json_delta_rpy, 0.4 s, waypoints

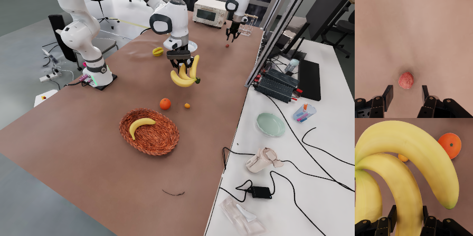R 560 -367 203, 15 1 -99, -93 -32 -15, 43. L 694 488 73, 0 0 -100, 98 -22 0, 50. Camera 837 -1081 768, -21 54 -81, 90 44 6

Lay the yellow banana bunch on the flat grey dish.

{"right": {"position": {"x": -101.4, "y": 169.0, "z": 43.3}, "rotation": {"roll": 0.5, "pitch": 0.2, "yaw": 35.8}, "grip": 0.28}, "left": {"position": {"x": 0.0, "y": -0.1, "z": 0.0}, "rotation": {"roll": 0.1, "pitch": 0.0, "yaw": 0.0}}}
